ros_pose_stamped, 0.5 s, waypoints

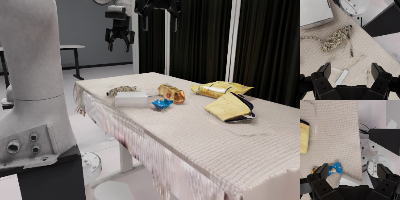R 328 -254 297, -2 1 -100, -100 0 2, 85. L 356 198 208, -16 -5 -99, -73 68 9, 72. Camera 6 -824 287, 43 85 -29, 89 -45 0
right_pose: {position: {x: 0.3277, y: -0.2536, z: 0.2968}, orientation: {x: 0.708, y: -0.706, z: -0.010, w: 0.001}}
right_gripper: {position: 0.0849}
left_pose: {position: {x: 0.3561, y: 0.1978, z: 0.2078}, orientation: {x: 0.401, y: -0.912, z: -0.011, w: 0.085}}
left_gripper: {position: 0.0720}

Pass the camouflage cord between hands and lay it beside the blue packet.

left_pose: {position: {x: 0.3851, y: 0.1437, z: 0.1185}, orientation: {x: 0.042, y: -0.986, z: -0.005, w: 0.163}}
